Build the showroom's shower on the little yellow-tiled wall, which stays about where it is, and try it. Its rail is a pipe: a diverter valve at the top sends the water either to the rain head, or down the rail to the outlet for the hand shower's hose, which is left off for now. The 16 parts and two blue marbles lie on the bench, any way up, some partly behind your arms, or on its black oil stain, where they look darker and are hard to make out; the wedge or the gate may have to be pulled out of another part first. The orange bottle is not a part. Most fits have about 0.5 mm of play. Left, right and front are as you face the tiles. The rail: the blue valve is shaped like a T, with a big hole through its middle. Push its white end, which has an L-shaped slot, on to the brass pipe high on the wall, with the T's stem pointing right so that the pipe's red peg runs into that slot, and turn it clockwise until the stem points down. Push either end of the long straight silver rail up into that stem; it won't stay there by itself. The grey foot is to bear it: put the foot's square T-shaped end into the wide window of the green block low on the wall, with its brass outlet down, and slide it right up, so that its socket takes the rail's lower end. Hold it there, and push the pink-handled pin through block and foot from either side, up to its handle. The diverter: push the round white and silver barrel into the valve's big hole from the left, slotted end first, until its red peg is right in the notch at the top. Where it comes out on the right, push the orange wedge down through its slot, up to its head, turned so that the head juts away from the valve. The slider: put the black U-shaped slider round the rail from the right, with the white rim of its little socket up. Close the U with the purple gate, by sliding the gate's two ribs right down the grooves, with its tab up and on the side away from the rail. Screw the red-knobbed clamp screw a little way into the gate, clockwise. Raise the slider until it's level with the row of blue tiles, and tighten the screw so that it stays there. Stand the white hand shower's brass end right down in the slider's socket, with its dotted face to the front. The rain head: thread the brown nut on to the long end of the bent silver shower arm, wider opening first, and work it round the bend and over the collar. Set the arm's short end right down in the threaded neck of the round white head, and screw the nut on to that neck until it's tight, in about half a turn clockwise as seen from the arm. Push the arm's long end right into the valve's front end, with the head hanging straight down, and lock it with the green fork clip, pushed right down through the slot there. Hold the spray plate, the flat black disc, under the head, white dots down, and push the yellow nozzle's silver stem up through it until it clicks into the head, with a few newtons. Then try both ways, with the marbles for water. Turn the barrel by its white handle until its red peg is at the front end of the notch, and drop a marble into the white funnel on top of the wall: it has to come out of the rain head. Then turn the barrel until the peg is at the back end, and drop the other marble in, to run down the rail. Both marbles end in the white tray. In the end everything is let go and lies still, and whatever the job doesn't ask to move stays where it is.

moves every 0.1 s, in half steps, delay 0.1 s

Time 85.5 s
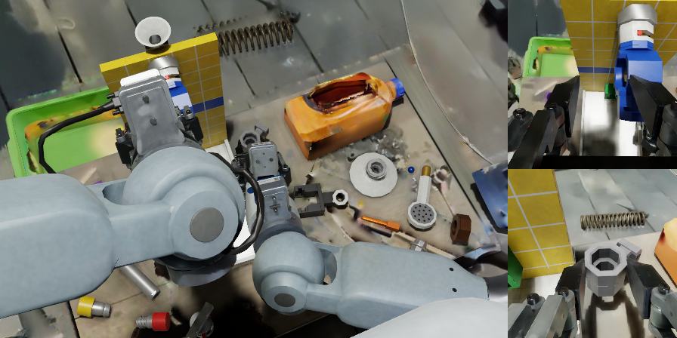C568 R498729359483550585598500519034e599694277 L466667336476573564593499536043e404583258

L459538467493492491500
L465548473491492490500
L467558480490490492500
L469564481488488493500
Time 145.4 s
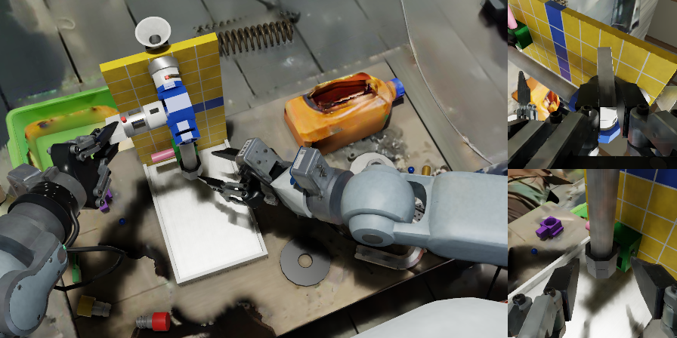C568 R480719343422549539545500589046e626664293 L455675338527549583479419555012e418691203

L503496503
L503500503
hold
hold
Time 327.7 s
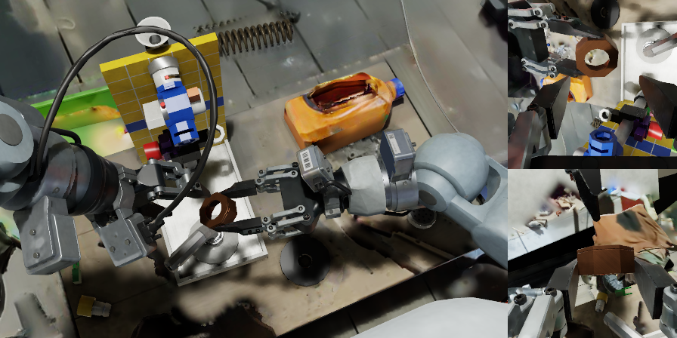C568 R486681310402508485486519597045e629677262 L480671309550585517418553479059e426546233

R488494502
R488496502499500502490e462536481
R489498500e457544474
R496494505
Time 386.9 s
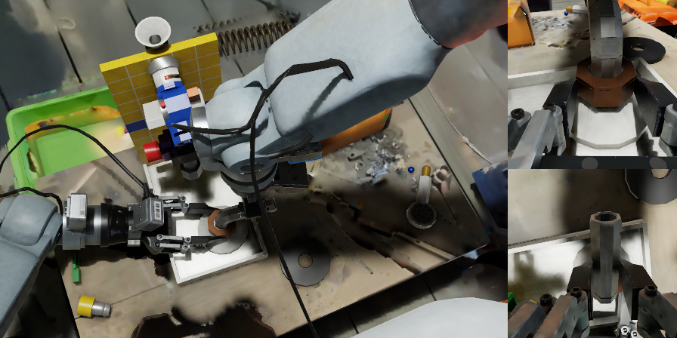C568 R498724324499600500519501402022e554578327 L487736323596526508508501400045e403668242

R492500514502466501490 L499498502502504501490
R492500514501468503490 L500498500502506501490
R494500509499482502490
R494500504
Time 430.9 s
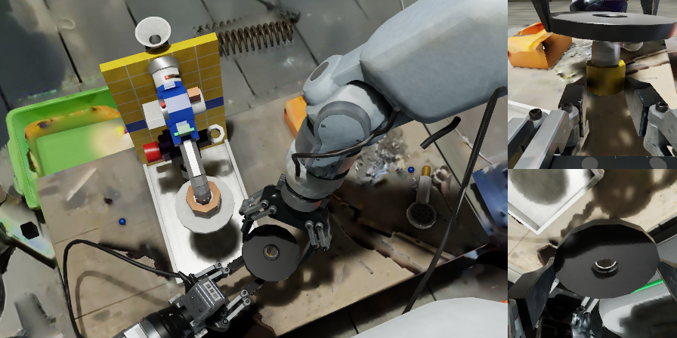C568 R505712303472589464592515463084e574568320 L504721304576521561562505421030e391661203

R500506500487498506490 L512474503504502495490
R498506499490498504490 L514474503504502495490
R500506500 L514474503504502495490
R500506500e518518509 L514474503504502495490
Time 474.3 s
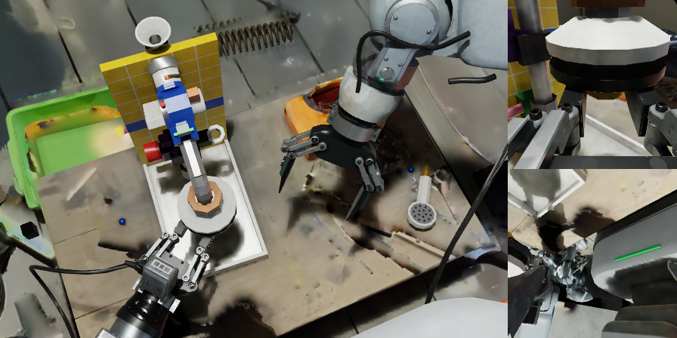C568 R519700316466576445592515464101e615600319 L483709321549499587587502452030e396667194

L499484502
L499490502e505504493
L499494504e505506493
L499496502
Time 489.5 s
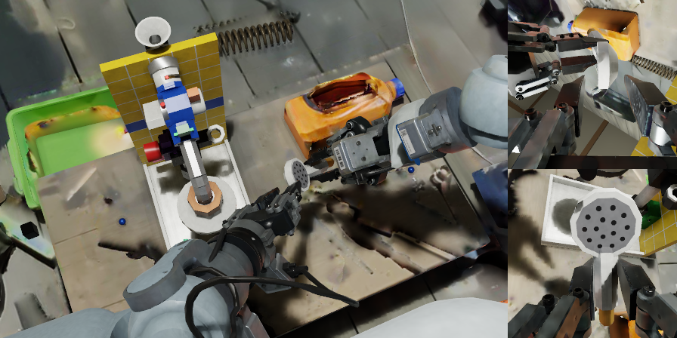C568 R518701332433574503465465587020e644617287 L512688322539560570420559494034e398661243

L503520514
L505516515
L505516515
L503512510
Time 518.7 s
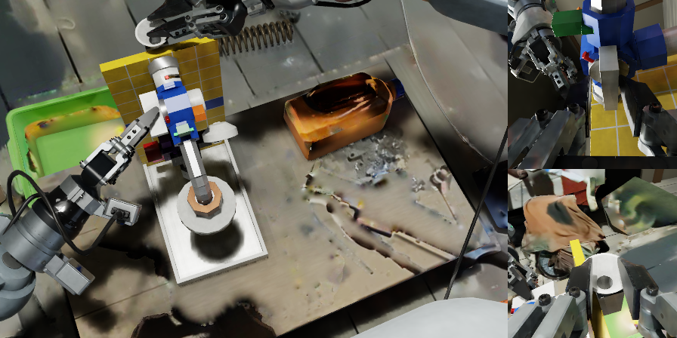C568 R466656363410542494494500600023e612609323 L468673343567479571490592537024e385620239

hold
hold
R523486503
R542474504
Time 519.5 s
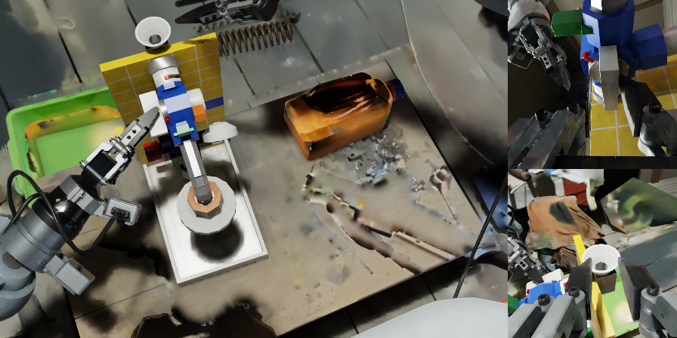C568 R477650365410542494494500600024e619608318 L468673343567479571490592537024e385620239

R529478498
R518484498
R507494494
R501498496
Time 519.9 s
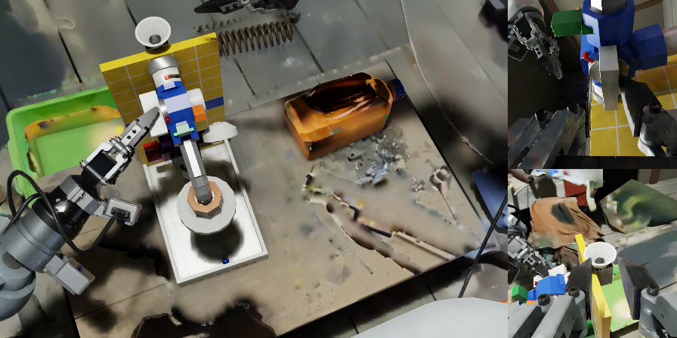C568 R482646365410542495494500600024e623608314 L468673343567479571490592537024e385620239

hold
hold
hold
L500500500500500500476
L500500500500500500476
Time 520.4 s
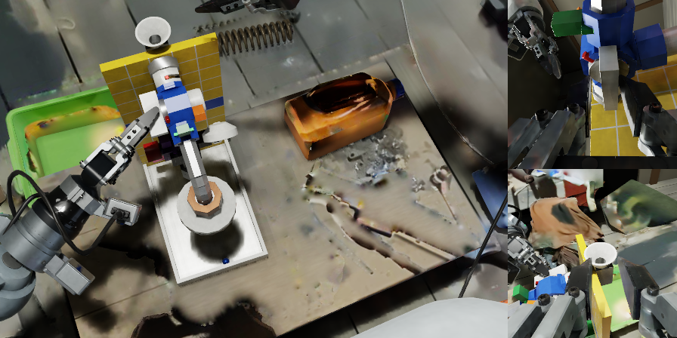C568 R482646365410542495494500600024e623608314 L468673343567479571490592537019e385620239

L501500498501502498485
L501498498501502498488
L501498498501500498488
L501496498500500500488
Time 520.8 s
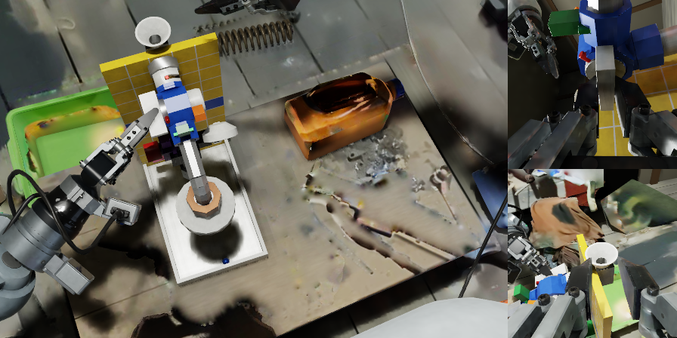C568 R482646364410542494494500600024e624608314 L468673343567479571490593537013e385620239

R529506497 L501498498487500495490
R559512493 L501498498475502492490
R551512497 L501496496479502494490
R548512493 L503496499480502492490
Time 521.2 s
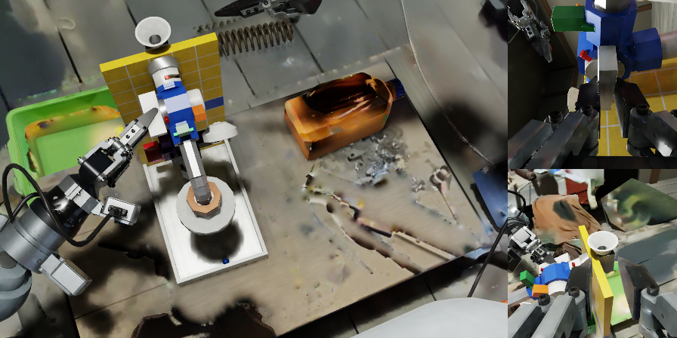C568 R489647364410542495494499600024e628610310 L468674343566485573493596526012e384618237

R551512490 L503496499476500490490
R551514497 L503496497479500494490
R539510494 L503496497483502495490
R532508495 L503496499485502494490
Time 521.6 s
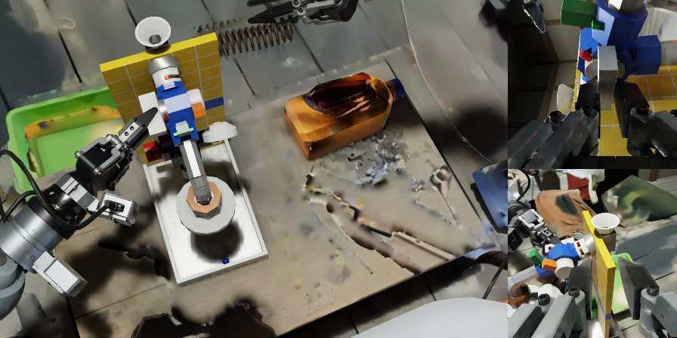C568 R499649363410542495494499600024e633612304 L468674343566494575499600510012e383614234

R527508496 L503496499487502495490e496496483
R523508496 L503496499489500496490e496498483
R519506497 L503496499491500496490
R513504499 L503496499493502497490
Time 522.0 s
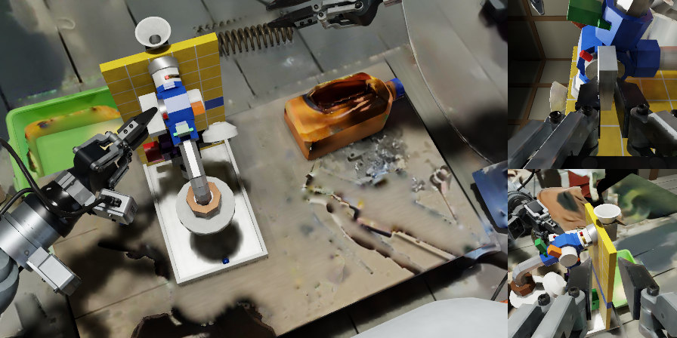C568 R504650362410542495494499600024e636613301 L468674343566499575502600500012e383612231

R512504498 L503496499487502495490
R513506499 L503496499481500493490
R516506498 L503496499481500494490
R512506498 L503496499486502497490
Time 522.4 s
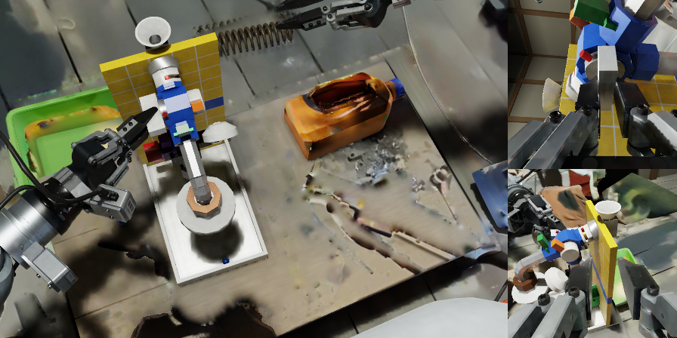C568 R507650362410542495494499600024e637613299 L468674343566505575506599489012e383610229

R504504500 L503496499479502494490
L503498499468502489490
L503496497466502489490e498484482
L503496499468502489490e500486485
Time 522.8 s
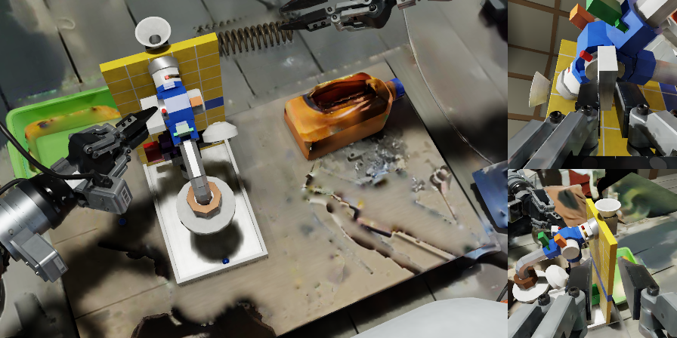C568 R508651362409542495494499600024e637614299 L468674343567515573512594469012e383606227

L503496499466502489490
L503496499465502490490
L503496499467502491490
L503496499468502489490
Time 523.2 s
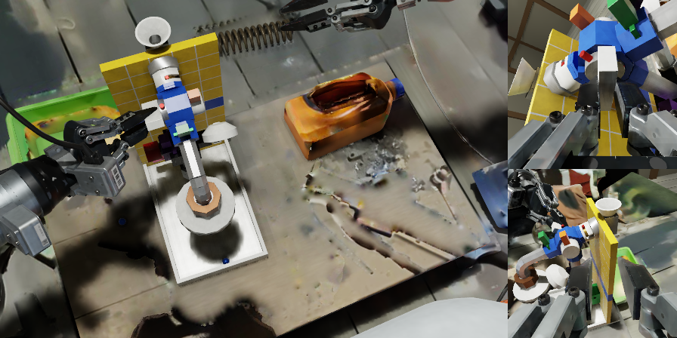C568 R508651362410542495494500600024e637614299 L468675343569528567520582446012e383602226

L503496499466504489490
L503498499465504490490e504490510
L502498501467504491490e504496512
L503498499466502489490
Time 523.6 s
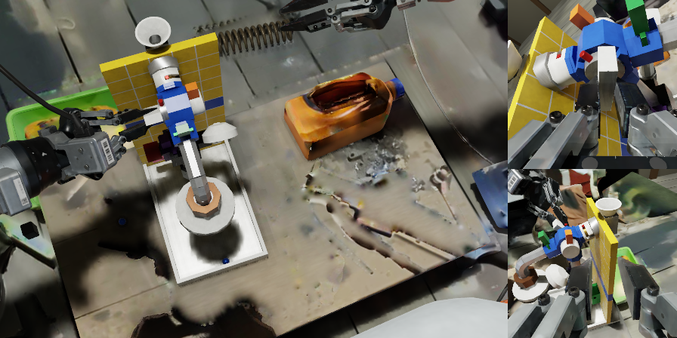C568 R508651362410542494494500600024e637614299 L468675342572539557525563426012e385598229

L502498501466502489490
L503498499465504490490
L500500500465504490490
L500498500467504491490e508502529
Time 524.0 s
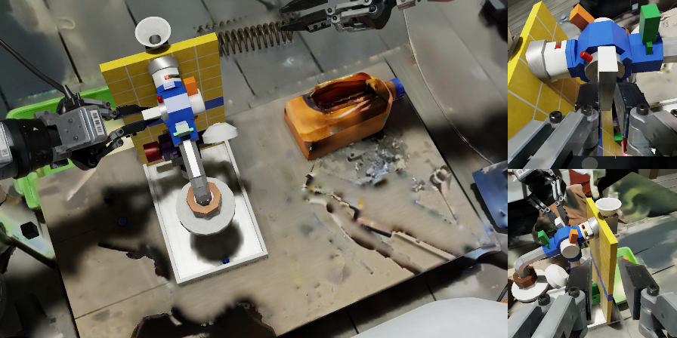C568 R508651362410542495494500600024e637614299 L468675342577545545529538412012e386596233

L502498501473502493490e504506521
L502498501481502494490
L502500501491502496490
hold
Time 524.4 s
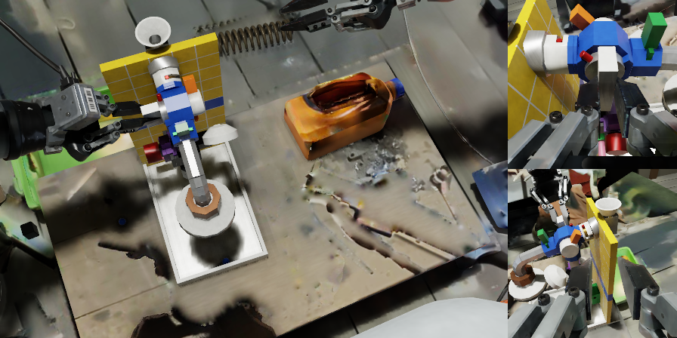C568 R508651362410542495494500600024e637614299 L468674342579549536530521407012e388596237

hold
hold
hold
hold
hold
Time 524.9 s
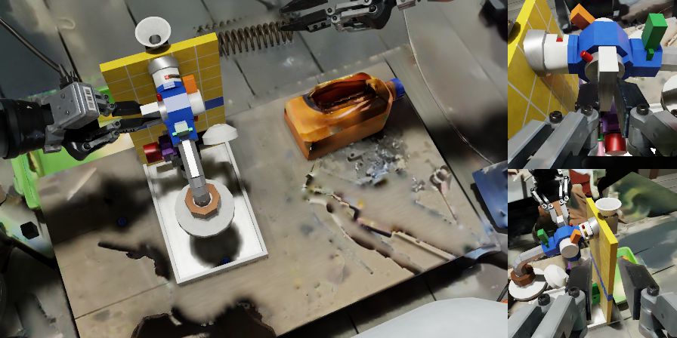C568 R508651362410542495494500600024e637614299 L468674342580549536529520407012e388596238

hold
L502500501500500500514
L502500501500500500511
L502500501500500500508
hold
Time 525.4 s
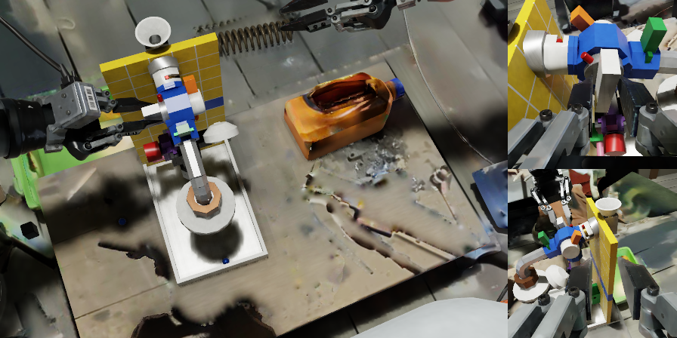C568 R508651362410542495494500600024e637614299 L468675342580549535529520407021e388596238

hold
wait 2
L480490490
L462478483
L453488483500500506500
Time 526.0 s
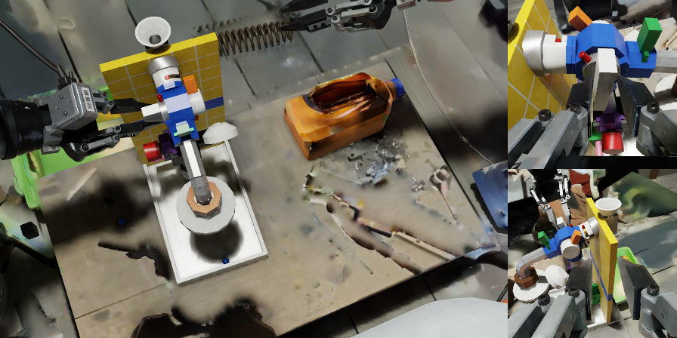C568 R508651362410542495494500600024e637614299 L466673341580549535529520406022e387596237

L457506485497502512500
L465534486494506521500
L468556487493506527500
L477566489492508531500e508498523
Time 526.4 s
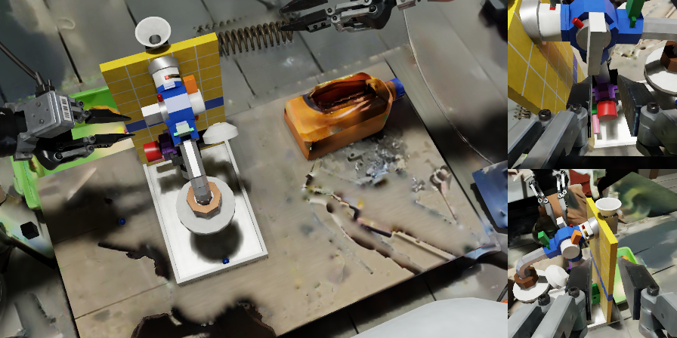C568 R508651362410542495494500600024e637614299 L459677337575558531524520405022e387594234

L481568488490508530500e509500527
L494542493493506517500
L490544492494506519500
L478564489493508527500
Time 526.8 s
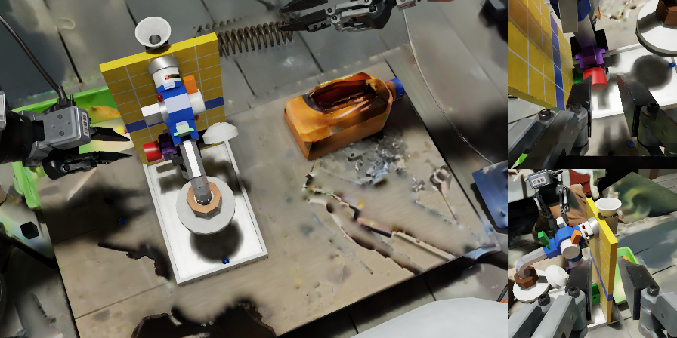C568 R508651362410542495494500600024e637614299 L456689335564573524516518403022e389593239

L490544494494506519500
L490544494494506519500
L480562490493506527500
L488546491494506519500e509506525
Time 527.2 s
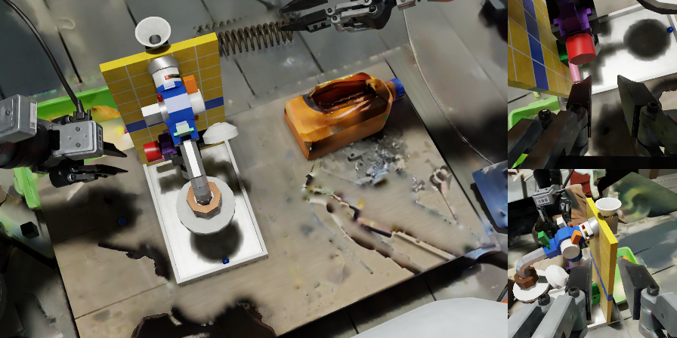C568 R508651362410542495494500600024e637614299 L453700334552584518508516402022e393591246

L490548487493506519500e509510525
L485562488492506527500
L493546491494506519500
L490546487494508519500
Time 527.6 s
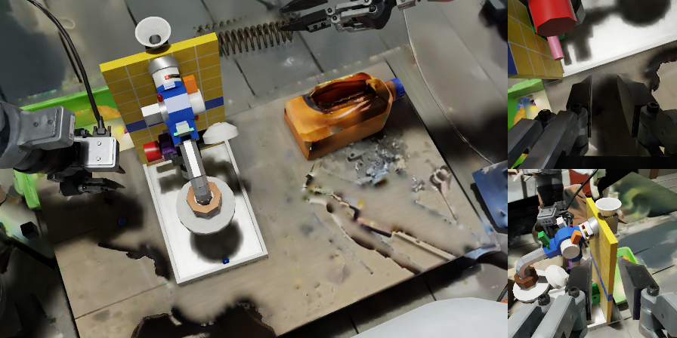C568 R508651362410542495494500600024e637614299 L450711332538592512501512401022e396592253

L480562486493508527500
L492548488494506519500
L490544487495506517500e516514530
L483550489495506524500e519518533
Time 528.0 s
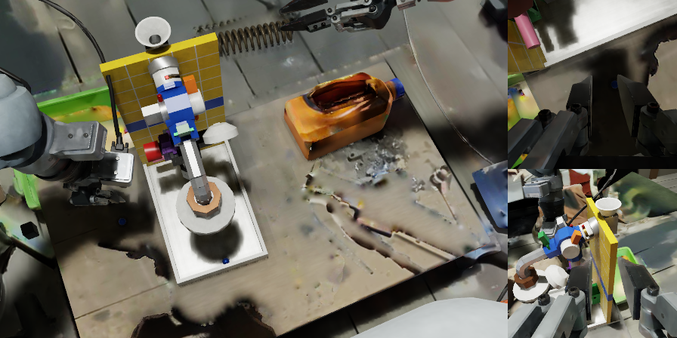C568 R508651362410542495494500600024e637614299 L448720330524597507495509400022e401592260

L492548488494506519500
L494538493496506516500
L487532495497504514500
L491526494496504511500
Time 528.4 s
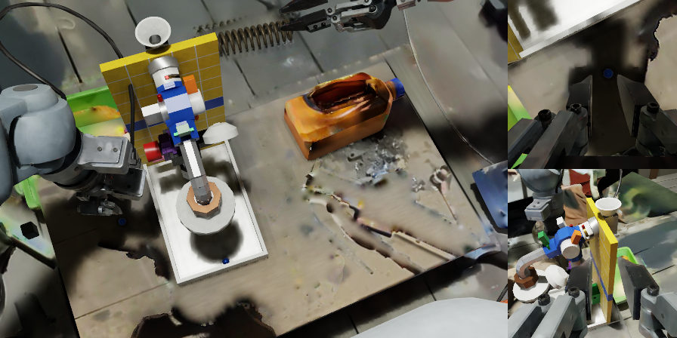C568 R508651362410542495494500600024e637614299 L446729328511599503490504401022e405594266

L489522496498502510500
L492518499499502508500
L493514495498502506500
L495514496498502506500
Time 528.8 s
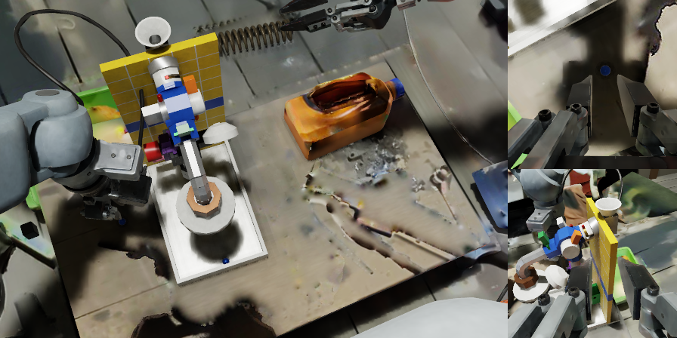C568 R508651362410542495494500600024e637614299 L445733327505600502488502401022e408596270

L493514497499500508500
L493514497499502508500
L494510498
L496506499
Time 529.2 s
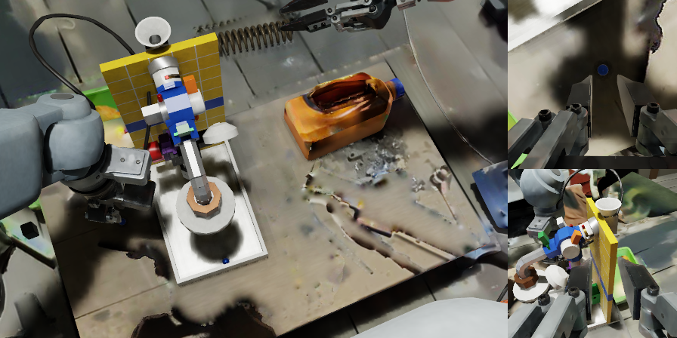C568 R508651362410542495494500600024e637614299 L444735327501600501487501401022e410596272

L496502500
L497500501
L497500501
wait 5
L495516502
L495532502
L496536499
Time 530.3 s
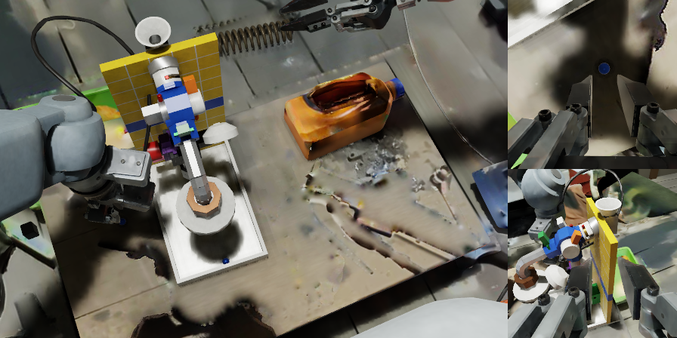C568 R508651362410542495494500600024e637614299 L443738327500600501487501401022e411598273

L499532497
L500526500
L503524499
L503516499e492522499
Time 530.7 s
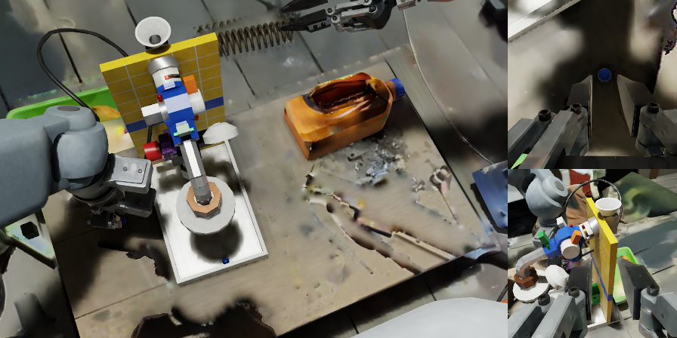C568 R508651362410542495494500600024e637614299 L443744327500600501487501401022e411602274

L501512498e491520496
L501504498
hold
L500500500500498500478
